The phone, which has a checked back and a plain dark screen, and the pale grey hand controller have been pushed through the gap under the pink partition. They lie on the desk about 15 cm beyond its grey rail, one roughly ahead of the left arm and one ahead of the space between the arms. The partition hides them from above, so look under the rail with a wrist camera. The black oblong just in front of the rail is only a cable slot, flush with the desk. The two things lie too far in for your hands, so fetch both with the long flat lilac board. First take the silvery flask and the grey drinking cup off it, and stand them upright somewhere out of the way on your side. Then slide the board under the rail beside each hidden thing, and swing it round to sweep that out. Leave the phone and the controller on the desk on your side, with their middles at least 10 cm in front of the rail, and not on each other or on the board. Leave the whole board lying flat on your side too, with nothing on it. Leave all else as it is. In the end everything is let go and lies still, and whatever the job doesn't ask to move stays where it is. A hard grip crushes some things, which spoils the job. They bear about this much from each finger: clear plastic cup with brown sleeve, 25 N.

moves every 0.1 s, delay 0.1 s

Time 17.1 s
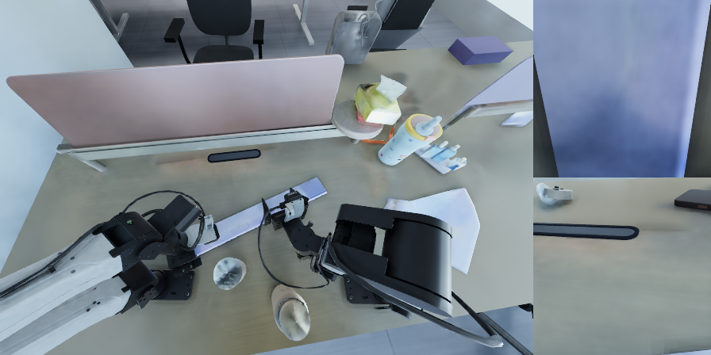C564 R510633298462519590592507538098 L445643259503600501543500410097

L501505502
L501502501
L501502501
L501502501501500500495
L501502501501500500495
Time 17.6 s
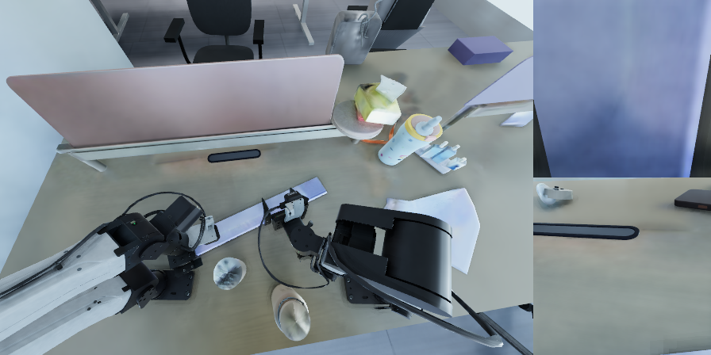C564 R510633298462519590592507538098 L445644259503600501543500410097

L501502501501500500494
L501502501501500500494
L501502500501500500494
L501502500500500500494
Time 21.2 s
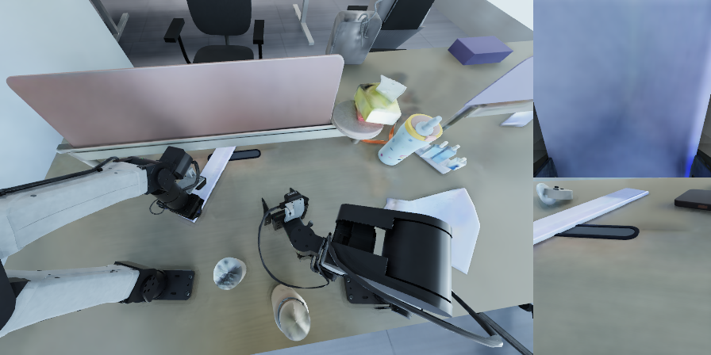C564 R510633298462519590592507538098 L440644289497600496595501468068

L566492546504468497500
L563492539503467497500
L559491533503466496500
L551491525503466497500
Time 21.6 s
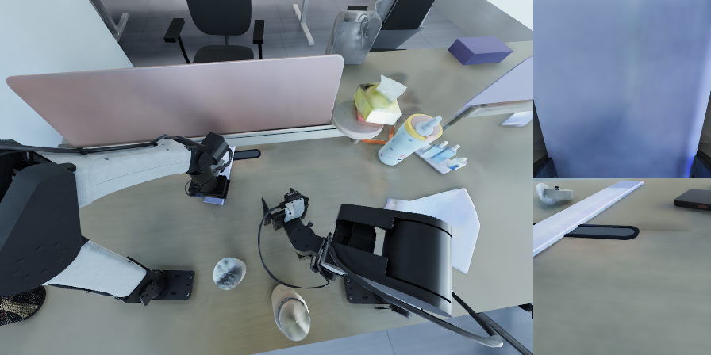C564 R510633298462519590592507538098 L459644301497600497600502494068

L545492520502466497500
L540492516502466497500
L536493514502467497500
L531493512501468497500
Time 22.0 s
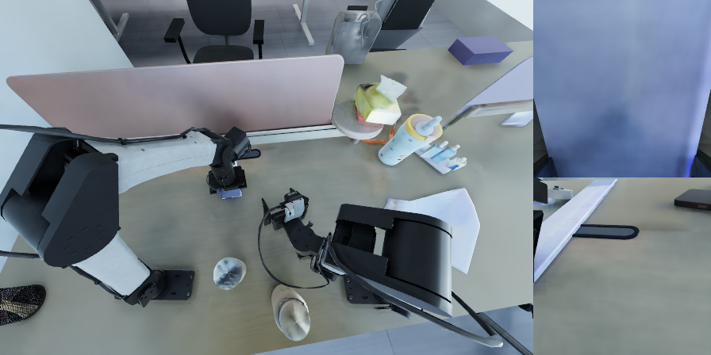C564 R510633298462519590592506538098 L472644306499600497597502524068

L527494511501469497500
L521495510501470498500
L517496509500471498500
L515496509500472498500
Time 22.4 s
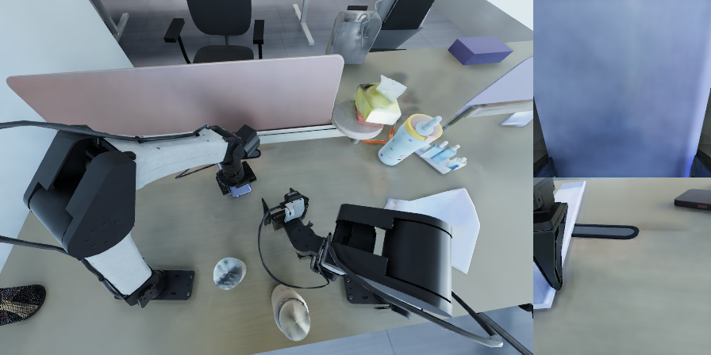C564 R510633298462519590592506538098 L478644308501600498587500549068

L513496509500473498500
L512495508500473498500
L511494508500474498500
L510493507500475498500
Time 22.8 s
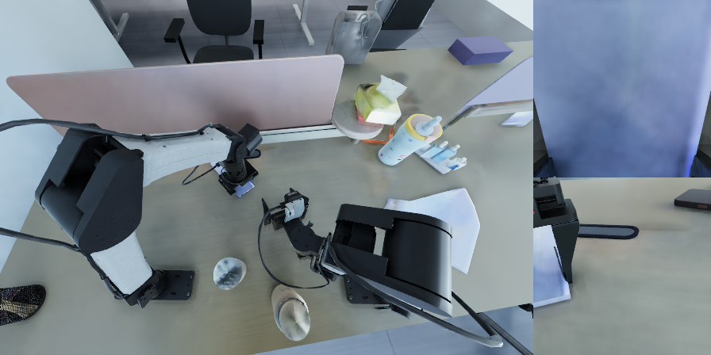C564 R510633298462519590592506538098 L480644309502600498573500568068

L508493505500475498500
L506493501500476498500
L503493498501477498500
L499493493501478499500
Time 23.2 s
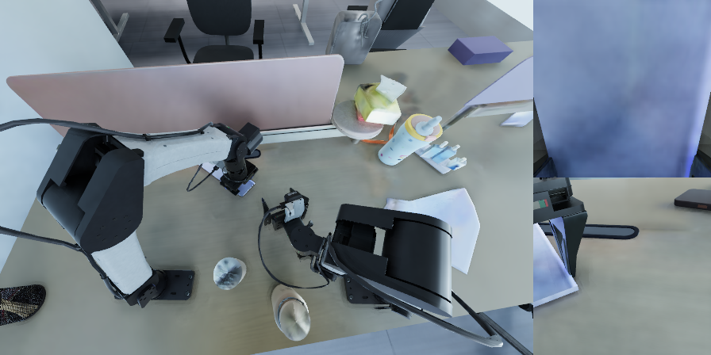C564 R510633298462519590592506538098 L480644310502600497557501582068

L496493488500479499500
L493492483500480499500
L491492480501481498500
L485492468501485498500
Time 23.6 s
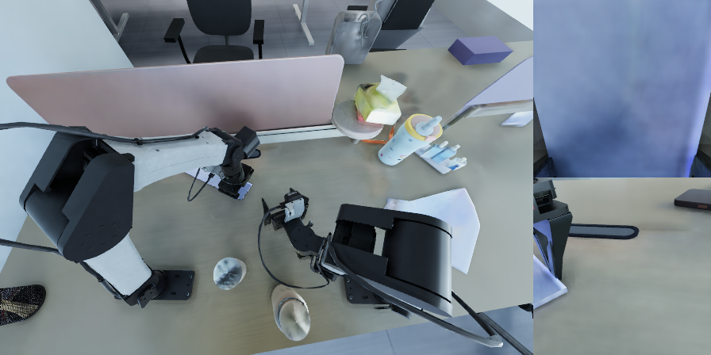C564 R510633298462519590592506538098 L478644306503600498542501591068

L480492456501489498500
L478492446500492498500
L478492443501494498500
L485491455502495497500
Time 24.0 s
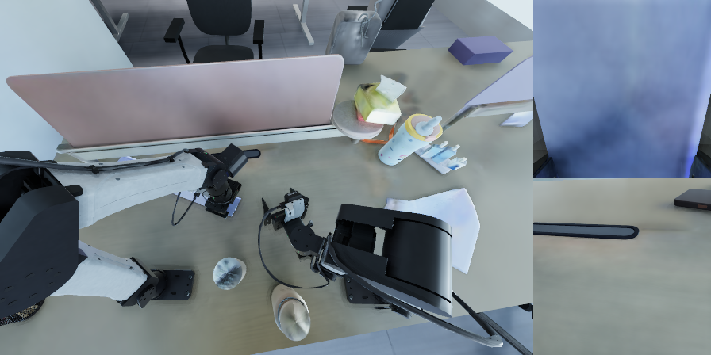C564 R510633298462519590592506538098 L469644290502600497535502594068

L489493465501496497500
L497494482501496498500
L502495493501497498500
L505495499501497498500
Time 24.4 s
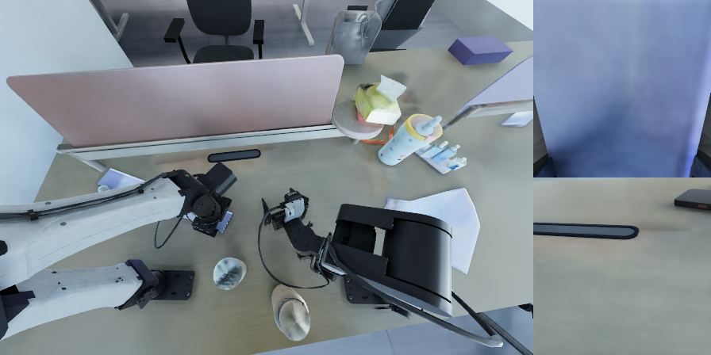C564 R510633298462519590592506538098 L464643279503600498533501594068

L504495499501498498500
L504495499501498498500
L504495499501498498500
L504496500
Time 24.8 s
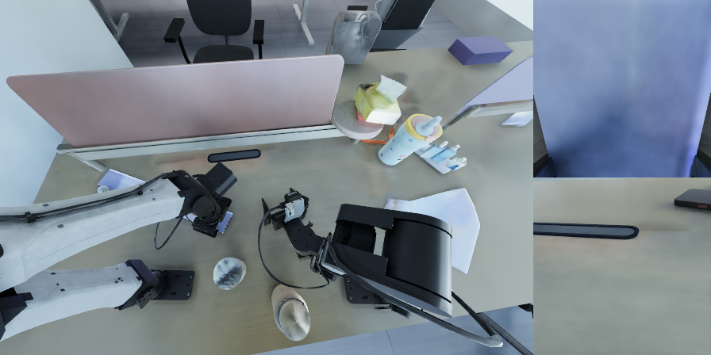C564 R510633298462519590592506538098 L464643279504600498533500594068

L503498500
L502499500
hold
hold
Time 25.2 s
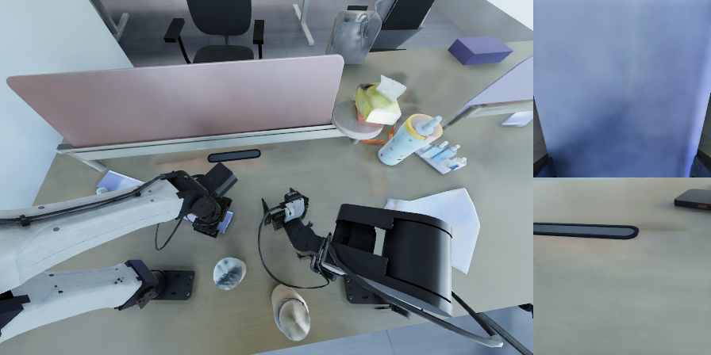C564 R510633298462519590592506538098 L465642279504600499532500595068

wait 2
L500502500500505500500
L500504500500510500500
L500504500500518500500
L500504500500526500500
L498504500500530500500
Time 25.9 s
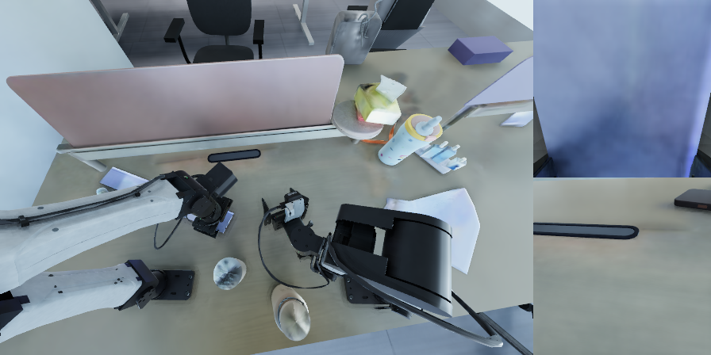C564 R510633298462519590592506538098 L465642279505600499537499593068

L497504501500533501500
L496504501500534501500
L495504502500534501500
L494503504499534501500
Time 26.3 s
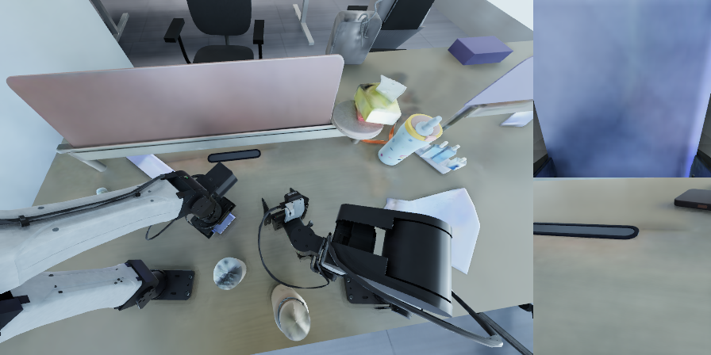C564 R510633298462519590592506538098 L466642278506600498561498579068

L492503505499534502500
L492502508500534502500
L494500512501534501500
L494499516501534500500
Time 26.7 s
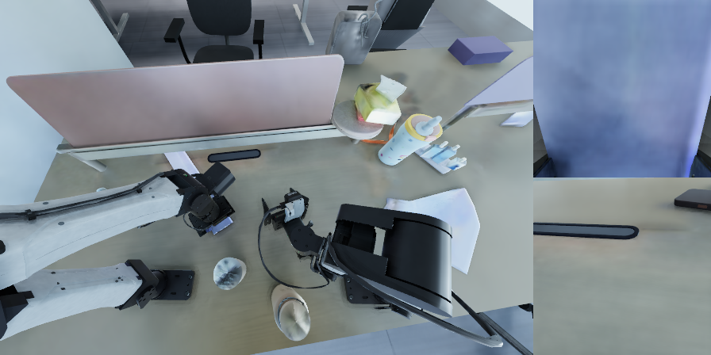C564 R510633298462519590592506538098 L463643278504600495581500558068

L494498519501534500500
L495498520501534500500
L495498521501535501500
L497498522501535501500
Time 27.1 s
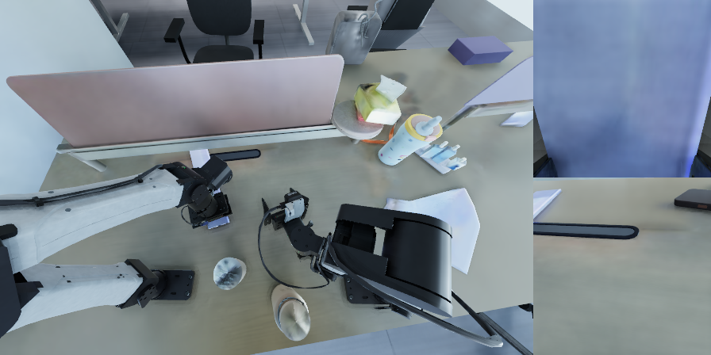C564 R510633298462519590592506538098 L461643281503600493594500533068

L497498524502535501500
L497498527502534501500
L496499530502534501500
L497499534502534501500
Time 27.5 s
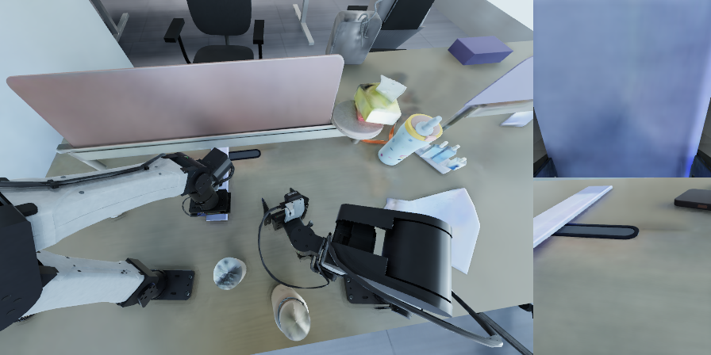C564 R510633298462519590592506538098 L461642286502600492600499505068

L497499536502534502500
L497500535502532502500
L497500534502531502500
L498500533501529502500
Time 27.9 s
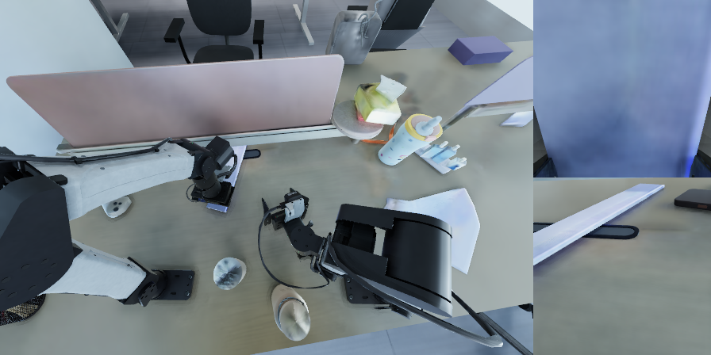C564 R510633298462519590592506538098 L462642295500600492597499477068

L499500534501528502500
L502501534501527502500
L503501534501527502500
L507502529501528501500
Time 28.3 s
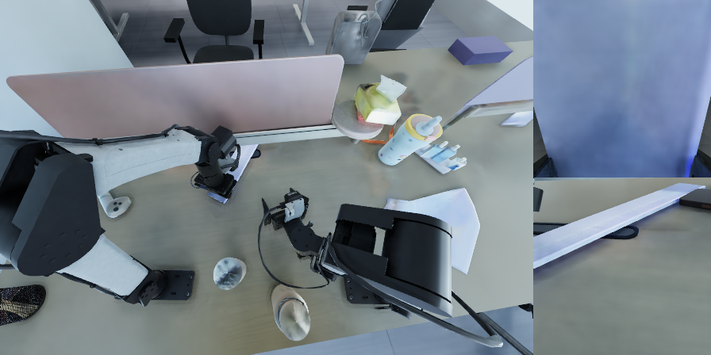C564 R510633298462519590592506538098 L462642304496600492591500458068

L509502525501529501500
L511502520500529501500
L513503517500529501500
L516504513500529501500
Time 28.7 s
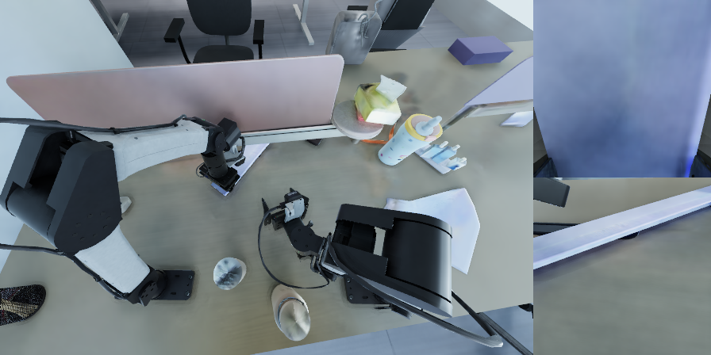C564 R510633298462519590592506538098 L464642310494600494581501442068

L517504509499529501500
L517504505499529501500
L517504503499528501500
L517504500499528501500
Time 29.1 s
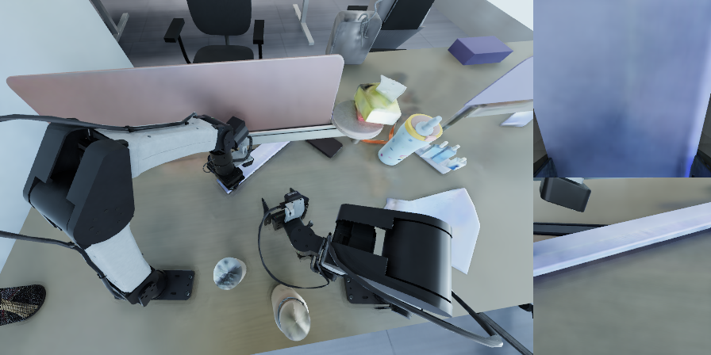C564 R510633298462519590592506538098 L468642312493600496569502427068

L517504499499527501500
L516504498499526501500
L516504497499526501500
L514503498499523501500
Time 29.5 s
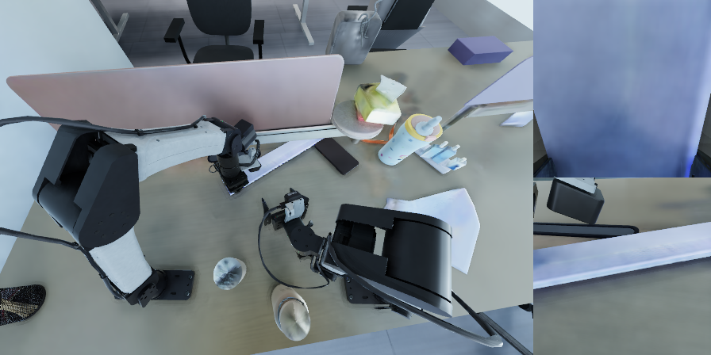C564 R510633298462519590592506538098 L472642311492600497554502416068

L512504498499520501500
L508504500499516501500
L505504502499512501500
L504504503499510501500
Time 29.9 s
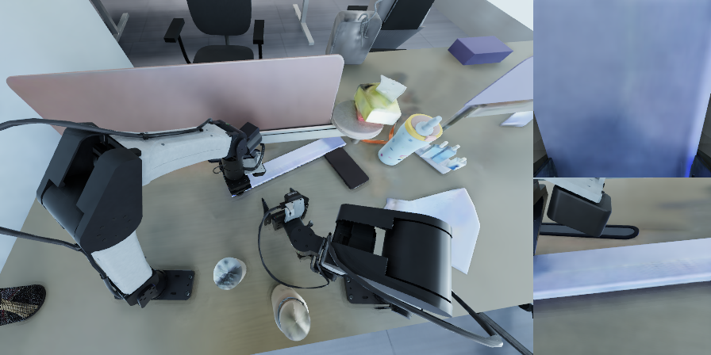C564 R510633298462519590592506538098 L475642309492600497544501410068

L503504503499509501500
L503504503499509501500
L503504503499509501500
L503503502499509501500
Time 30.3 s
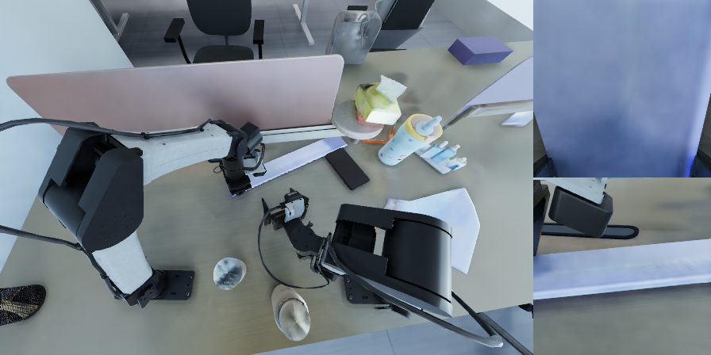C564 R510633298462519590592506538098 L475643310491600498543501410068

L502502500499507501500
L501501499500505501500
L500500499500503500500
hold
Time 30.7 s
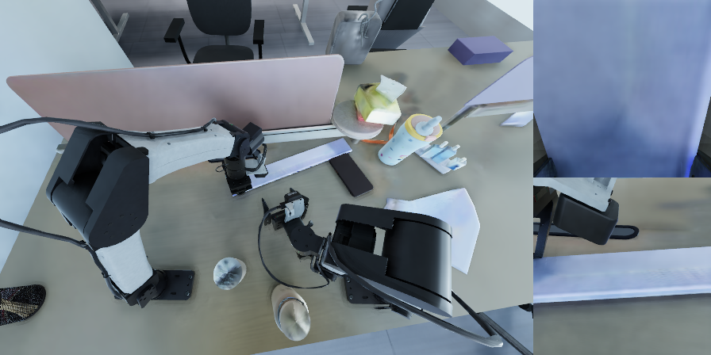C564 R510633298462519590592506538098 L476643310491600497537501407068

hold
hold
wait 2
L490499498
L482499495
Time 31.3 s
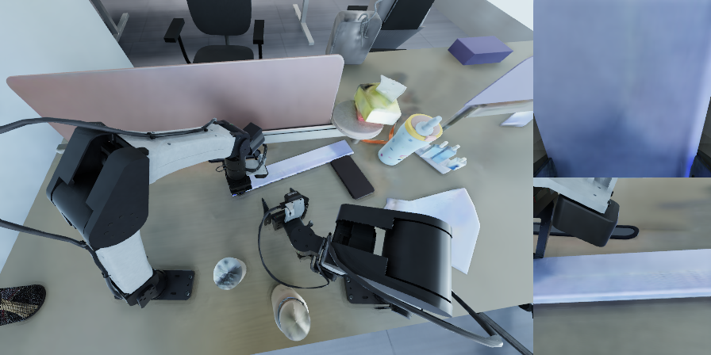C564 R510633298462519590592506538098 L476643310491600497535501406068

L465498489
L452493487
L445492486
L445493488502501500500
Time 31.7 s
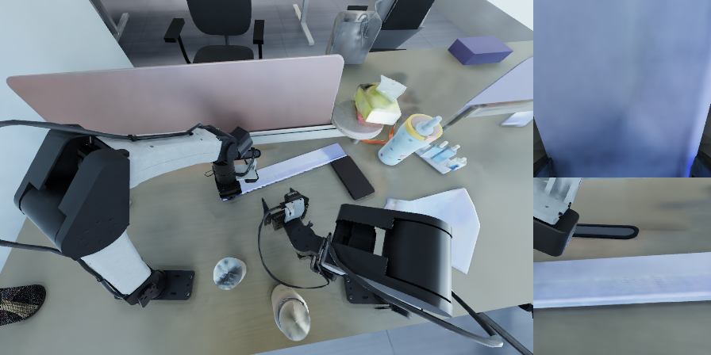C564 R510633298462519590592506538098 L466644305490599495535499406068

L446495490503504500500
L446497492503506500500
L455499495502509500500
L464499496502512500500
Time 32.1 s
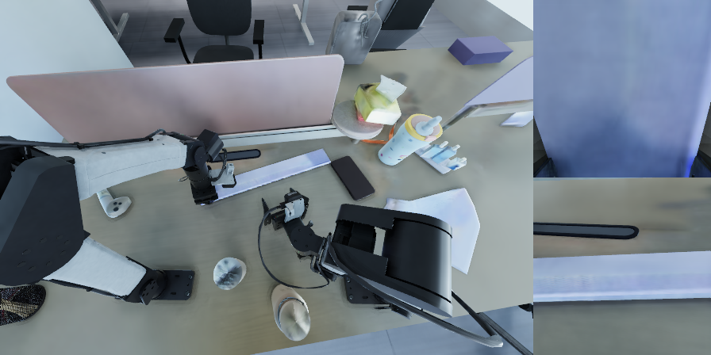C564 R510633298462519590592506538098 L448644301490599495532499405068

L476499498502511500500
L483498498502508500500
L489498500502504500500
L493498500
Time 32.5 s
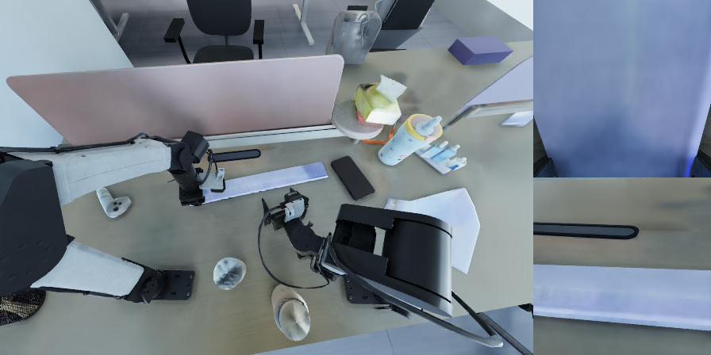C564 R510633298462519590592506538098 L442644301490599497520499402068

L494498500
L495498500502497500500
L495498500502497500500
L495498500502496500500
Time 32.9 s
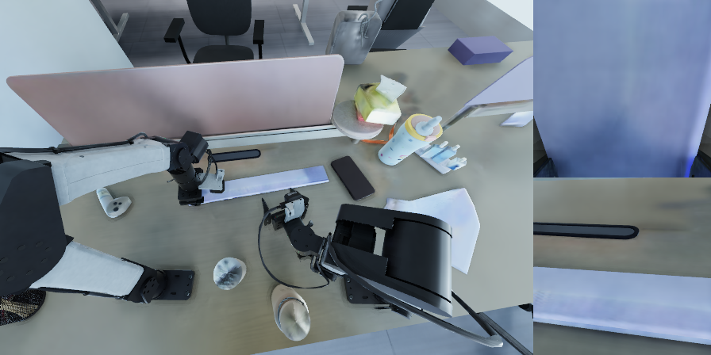C564 R510633298462519590592506538098 L441644301490599497517499401068

L495498500502496500500
L497498501502497500500
L499498501
hold
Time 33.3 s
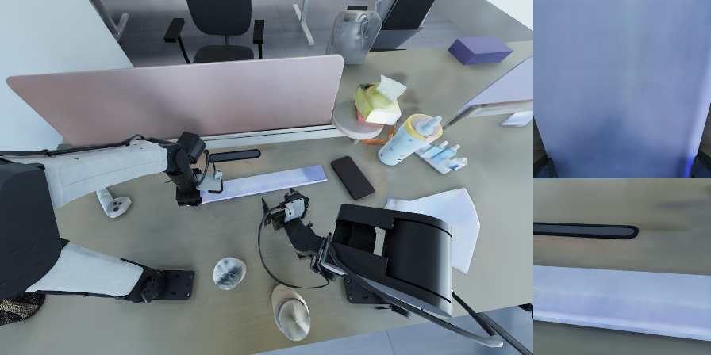C564 R510633298462519590592506538098 L440644300489599498518500402068

hold
hold
hold
hold
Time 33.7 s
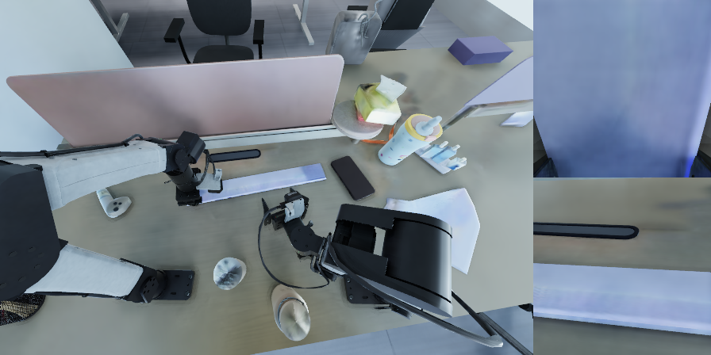C564 R510633298462519590592506538098 L440644301489599499519501402068

hold
hold
hold
R500495499499500499500 L500500500500500500530
R501490497498499498500 L500500500500500500530
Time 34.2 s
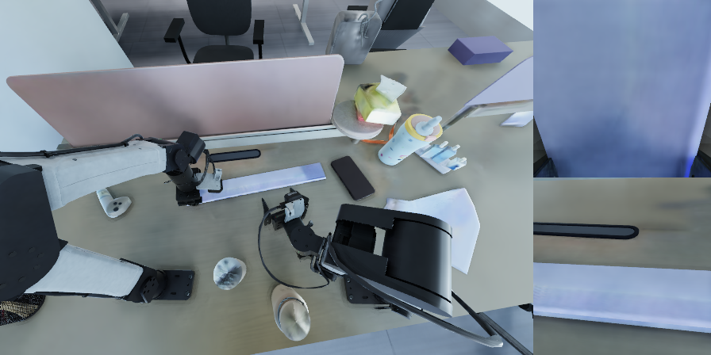C564 R510633298462520590592506538098 L440644301489599499520501402075

R502474494496499497500 L500489500500500500516
R503463492494499497500 L500479500
R501454491494499499500 L502459497500498497500
R498453489495499501500 L504444500503495494500
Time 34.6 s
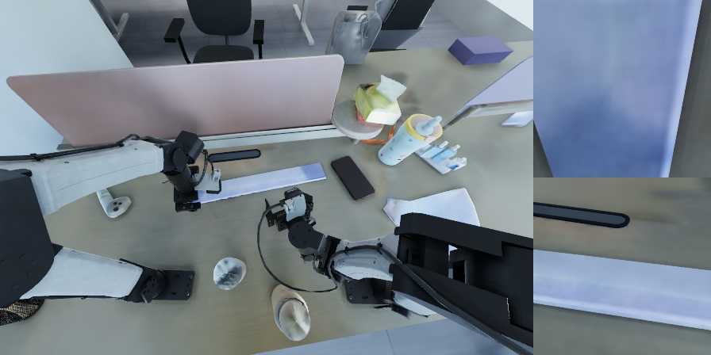C564 R513629297466532588593497537098 L439640298488599496521499402097

R493458491496499503500 L507443500505492490500
R489459495497499505500 L509449497506489487500
R489467498498500506500 L509465496503491489500
R489473498499499506500 L509475497502493490500
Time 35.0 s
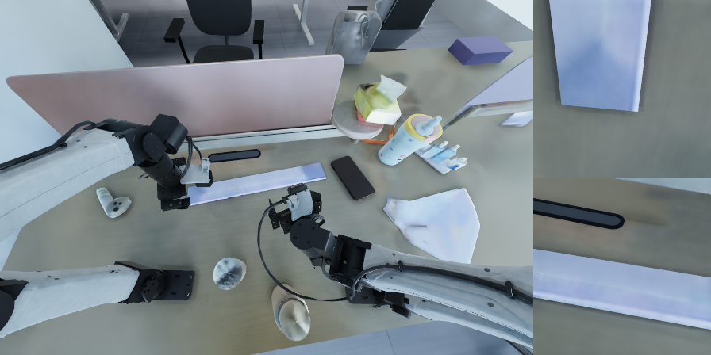C564 R515619293468540586592494538098 L439624295495600499529501404097

R489481499500499506500 L508485501501496493500
R489485499501499505500 L507491503500498495500
R489487500501499505500 L506493504500499497500
R489487500501499504500 L505494504
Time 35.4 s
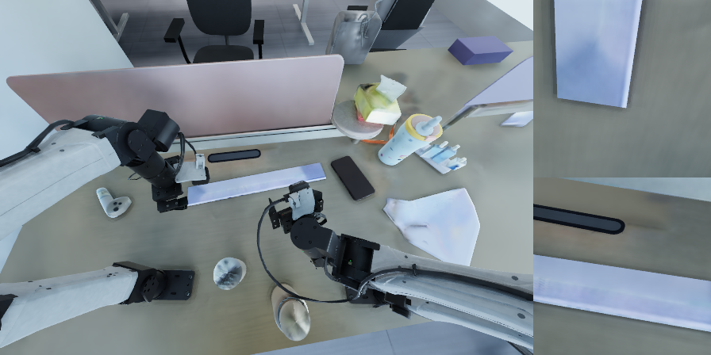C564 R515617293467541585593495538098 L440620294500600500534500406097

R490487500501499504500 L504494504
R490487500501499504500 L505494505
R492490500501499504500 L504496504
R496494500 L503499502
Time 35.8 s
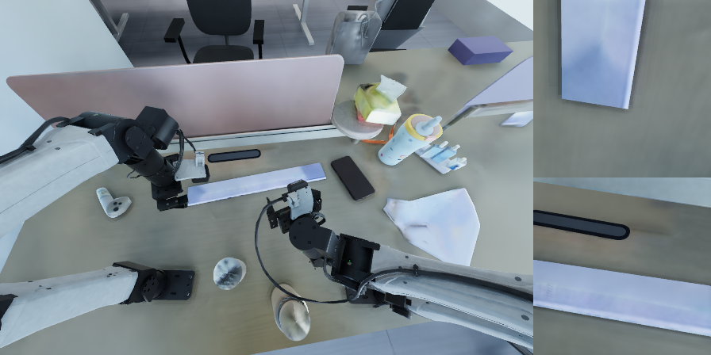C564 R513615293466539585592497538098 L440618295502600501534500406097

R498497500 L501502500
R498497500 L501502500
R498498500
hold
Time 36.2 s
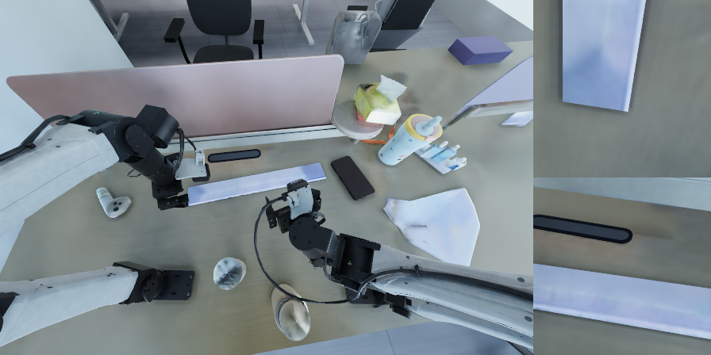C564 R513614293465539585592498538098 L441618295502600500534499406097

hold
hold
hold
hold
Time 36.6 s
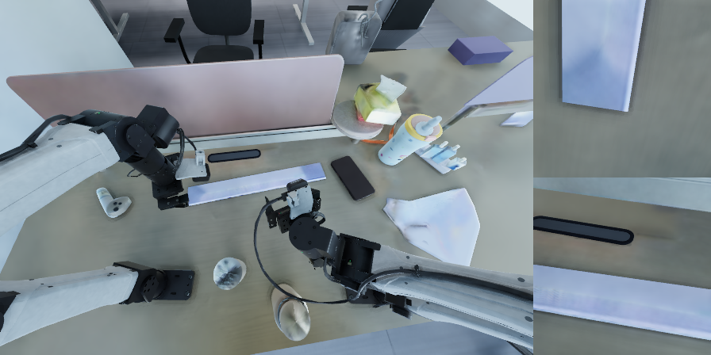C564 R513614293465538585592499539098 L441619295502600500534499406097

hold
hold
hold
hold
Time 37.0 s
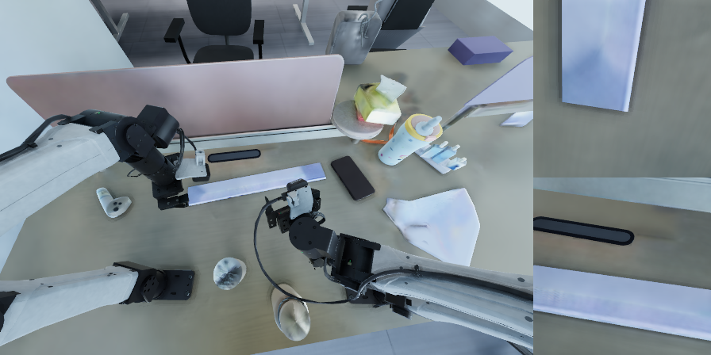C564 R513614293465538585592499539098 L441619295502600500534499406097

hold
hold
hold
hold
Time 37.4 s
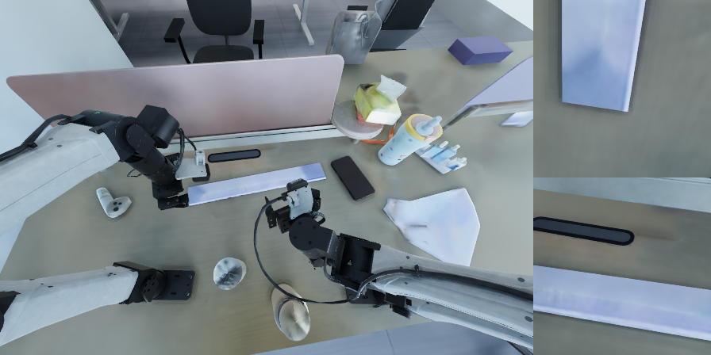C564 R513614293465538585592499539098 L441619295502600500534499406097

hold
hold
hold
hold
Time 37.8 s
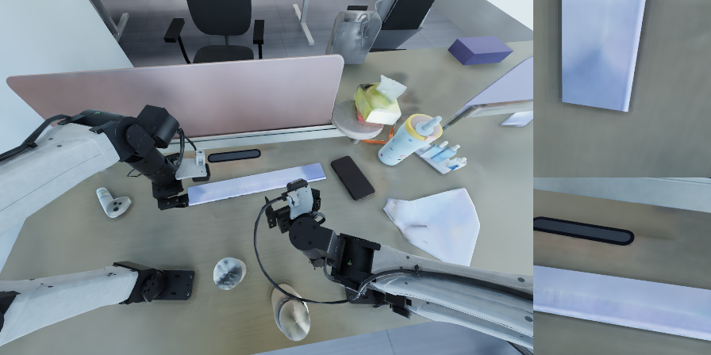C564 R513614293465538585592499539098 L441619295502600500534499406097

done
